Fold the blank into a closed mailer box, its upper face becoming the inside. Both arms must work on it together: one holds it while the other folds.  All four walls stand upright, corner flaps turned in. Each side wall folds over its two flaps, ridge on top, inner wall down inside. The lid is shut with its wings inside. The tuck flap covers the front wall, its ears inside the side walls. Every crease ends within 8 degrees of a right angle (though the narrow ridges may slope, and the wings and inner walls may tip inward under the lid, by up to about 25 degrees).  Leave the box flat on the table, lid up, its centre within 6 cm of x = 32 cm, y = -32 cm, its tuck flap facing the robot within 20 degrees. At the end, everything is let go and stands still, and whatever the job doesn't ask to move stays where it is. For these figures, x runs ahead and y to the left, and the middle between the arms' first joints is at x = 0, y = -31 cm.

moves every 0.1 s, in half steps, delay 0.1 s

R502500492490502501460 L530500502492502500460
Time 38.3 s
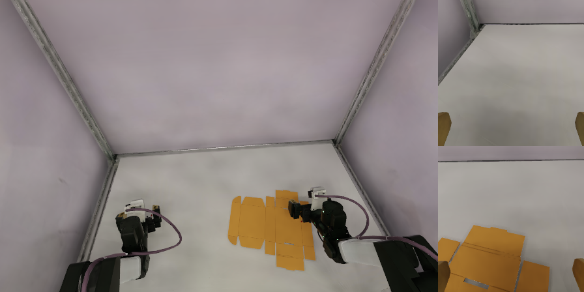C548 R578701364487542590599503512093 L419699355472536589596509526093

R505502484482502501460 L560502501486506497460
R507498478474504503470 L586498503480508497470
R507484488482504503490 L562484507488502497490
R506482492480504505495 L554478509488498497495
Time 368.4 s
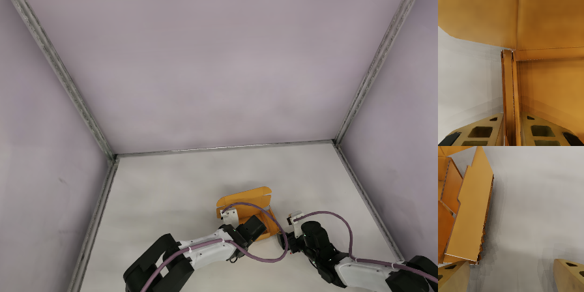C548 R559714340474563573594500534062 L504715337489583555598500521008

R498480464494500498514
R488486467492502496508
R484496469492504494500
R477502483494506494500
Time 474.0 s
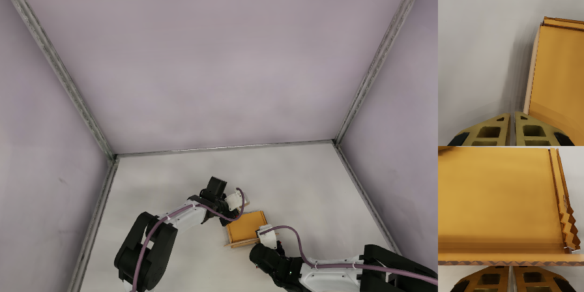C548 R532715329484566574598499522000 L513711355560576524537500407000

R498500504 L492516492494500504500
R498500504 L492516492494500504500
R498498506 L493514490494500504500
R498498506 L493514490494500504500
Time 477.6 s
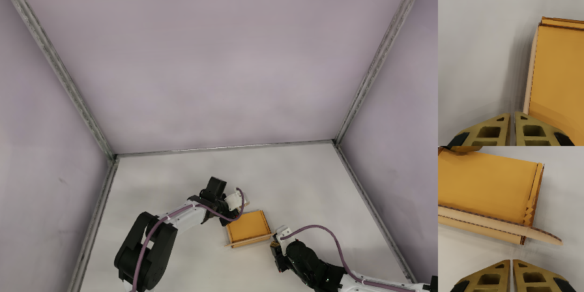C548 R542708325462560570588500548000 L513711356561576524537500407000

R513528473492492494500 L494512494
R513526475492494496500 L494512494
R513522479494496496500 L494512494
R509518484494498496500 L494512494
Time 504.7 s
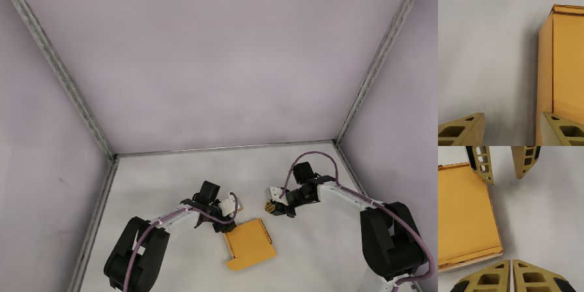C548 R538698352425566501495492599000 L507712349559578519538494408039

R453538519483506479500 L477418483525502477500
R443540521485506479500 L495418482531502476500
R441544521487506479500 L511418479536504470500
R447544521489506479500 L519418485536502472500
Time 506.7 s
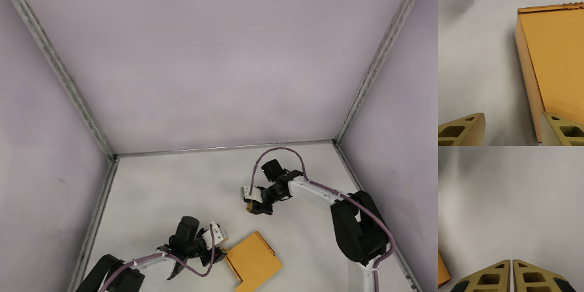C548 R522706356437578497496501600000 L499711325574561530541496409039

L518466499510504493500
L516466499510504493500
L514468503510502495500
L512468505510502495500
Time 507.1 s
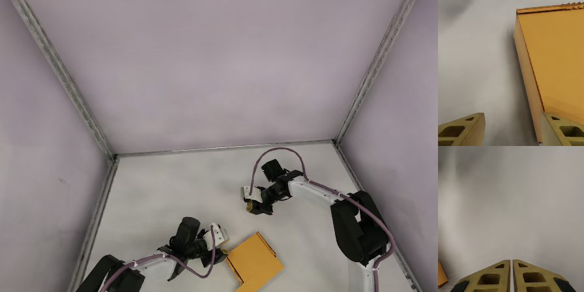C548 R522706356437578497496501600000 L500710324574560529540496408039

L510468509510502495500
L507468514510500495500
L507470518512498493500
L507470520512498493500
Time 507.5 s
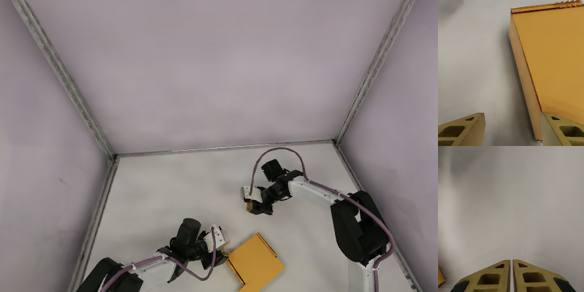C548 R522706356437578497496501600000 L500710322574561528538495408039

L507476520510498495500
L507478518510498495500
L505482518508498494500
L505484516508498496500
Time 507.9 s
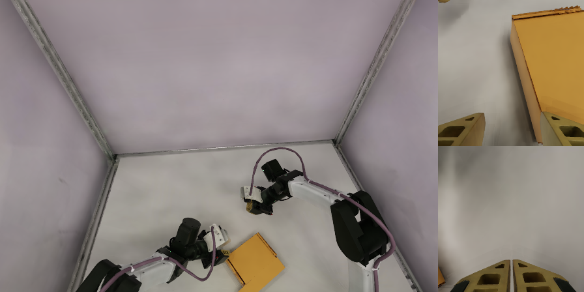C548 R522706356437578497496501600000 L501709323575560529538497408039

L503488512
L501492510
L502494508
L502494506
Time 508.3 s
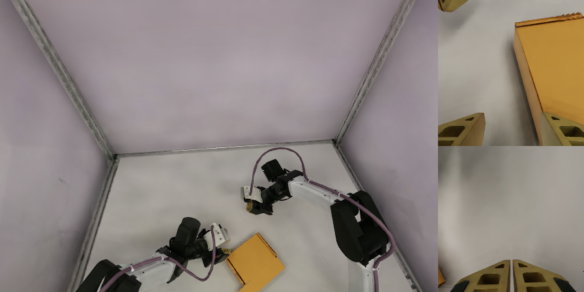C548 R522706356437578497496501600000 L501707324576558531539499408039

L500496504
hold
hold
hold
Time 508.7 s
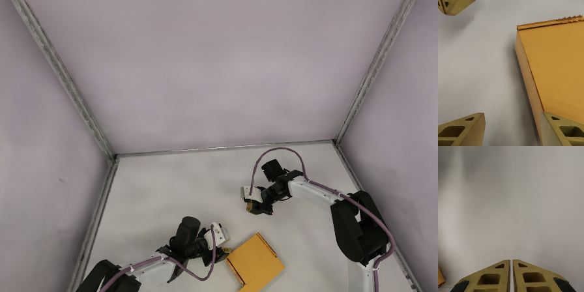C548 R522706356437578497496501600000 L501707325576557532539499408039

hold
L512480495494492502527
L527460487490482501527
L535458478484470503514
L534476470474460507500
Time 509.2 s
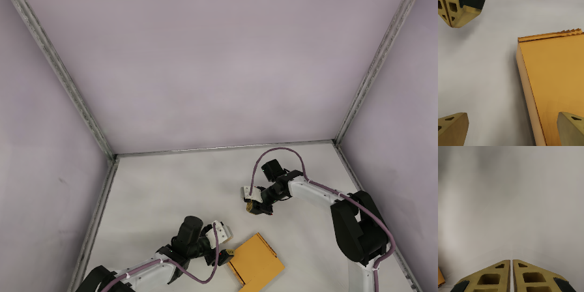C548 R522706356437578497496501600000 L505701325575556535542500409065

L522510467465450512500
L516528469461442516500
L512530471463440516500
L511524475465438516500
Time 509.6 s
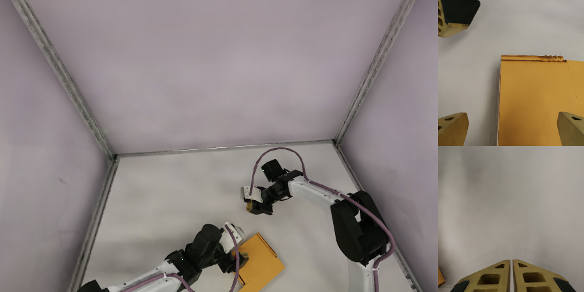C548 R522706356437578497496501600000 L513697318568561540557490419065

L509522478467436516500
L507528478467436518500
L503540474467436520500
L500550470467436524500
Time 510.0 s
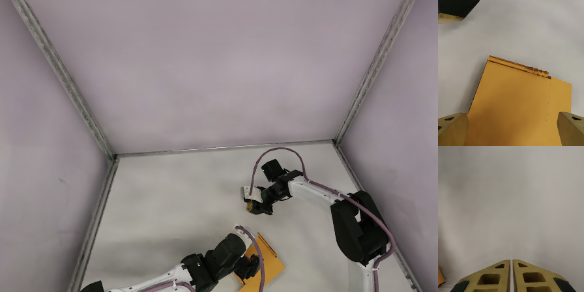C548 R522706356437578497496501600000 L520694314557568547575481437065

L498548468467436524500
L498544470469438524500
L494542470469438524500
L492544466471440526500
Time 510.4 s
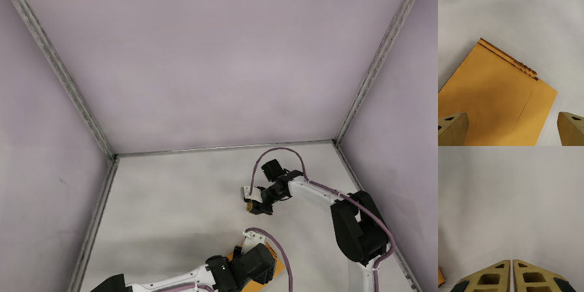C548 R522706356437578497496501600000 L527694309542577548589475462065

L490546463470440528500
L488546459470442530500
L486546459470442532500
L482544459470442532500
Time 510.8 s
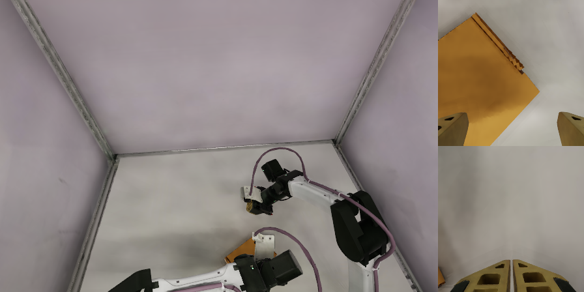C548 R522706356437578497496501600000 L535694305529584545596473489065

L480546457470442534500
L476550455470444536500
L477554451470446536500
L475560447468448536500
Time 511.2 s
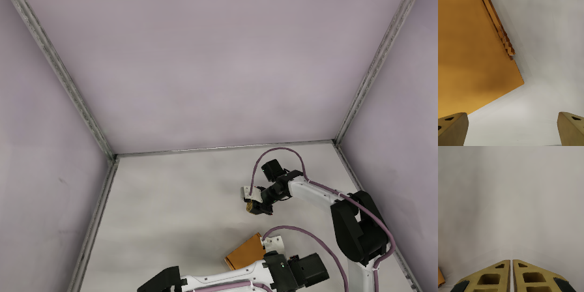C548 R522706356437578497496501600000 L542694301516590539595475518065

L473564442466448538500
L471564444466450538500
L461560452472462537500
L450562459478474535500
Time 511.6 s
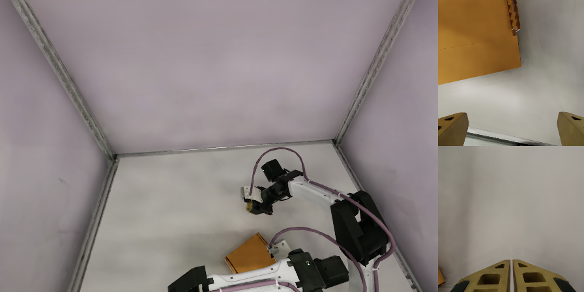C548 R522706356437578497496501600000 L548697296506595529588481543065

L444562465482484535500
L454562469486490531500
L457564474486492531500
L461562474488494529500
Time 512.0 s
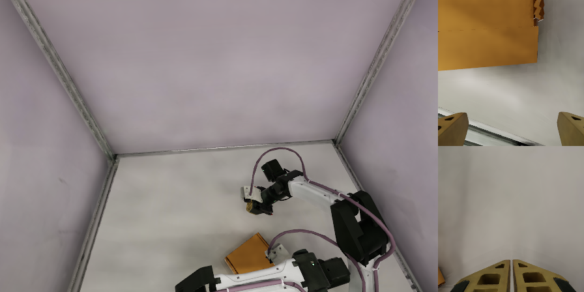C548 R522706356437578497496501600000 L546700294501597524584486553065

L461562476488496529500
L461560476490496530500
L463556478490498528500
L463552478490498528500
